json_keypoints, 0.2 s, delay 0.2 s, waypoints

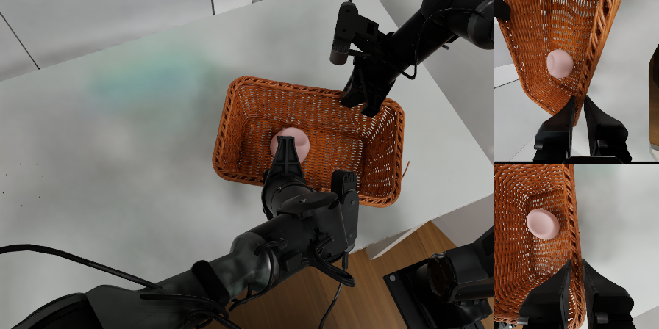R 328 -301 131, 8 37 -92, 81 -57 -16, 14. L 226 -123 133, 55 -4 -83, -78 32 -53, 16. Camera 18 2 760, 37 -14 -92, -36 -93 0
{"right": {"points": [318.9, -345.5, 242.3, 314.4, -291.2, 134.1, 341.7, -310.3, 128.6]}, "left": {"points": [159.5, -118.0, 232.7, 211.7, -116.9, 123.1, 239.9, -128.3, 142.4]}}

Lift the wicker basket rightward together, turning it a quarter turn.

{"right": {"points": [286.3, -369.4, 242.5, 291.8, -316.7, 134.0, 309.6, -335.8, 128.9]}, "left": {"points": [174.6, -117.7, 226.9, 232.8, -124.0, 121.2, 251.3, -138.7, 136.0]}}
